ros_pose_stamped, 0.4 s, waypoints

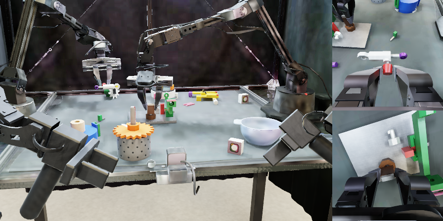R 30 32 59, 0 0 -100, -24 -97 0, 24. L 212 197 92, -75 -9 -66, -11 99 -1, 15. Camera -1022 106 369, 95 -11 -30, -12 -99 0
right_pose: {position: {x: 0.0297, y: 0.0315, z: 0.0585}, orientation: {x: -0.993, y: 0.118, z: 0.001, w: 0.001}}
right_gripper: {position: 0.0244}
left_pose: {position: {x: 0.2122, y: 0.1973, z: 0.0916}, orientation: {x: 0.048, y: -0.910, z: 0.026, w: 0.411}}
left_gripper: {position: 0.0149}

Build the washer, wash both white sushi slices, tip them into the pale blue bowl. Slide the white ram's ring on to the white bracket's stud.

right_pose: {position: {x: 0.0296, y: 0.0298, z: 0.0564}, orientation: {x: -0.957, y: 0.291, z: 0.005, w: -0.003}}
right_gripper: {position: 0.0000}
left_pose: {position: {x: 0.2121, y: 0.1974, z: 0.0915}, orientation: {x: 0.048, y: -0.910, z: 0.025, w: 0.411}}
left_gripper: {position: 0.0000}
